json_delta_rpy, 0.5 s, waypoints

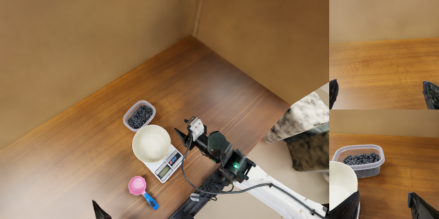R 262 -221 160, 95 6 -30, 6 -100 1, 51. L 244 240 167, 99 -7 -11, -8 -100 -5, 96. Camera 144 -32 766, 33 -28 -90, -64 -77 0

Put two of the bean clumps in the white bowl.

{"right": {"position": {"x": 55.9, "y": 44.2, "z": 21.3}, "rotation": {"roll": -2.1, "pitch": 20.1, "yaw": 1.6}, "grip": 0.47}}
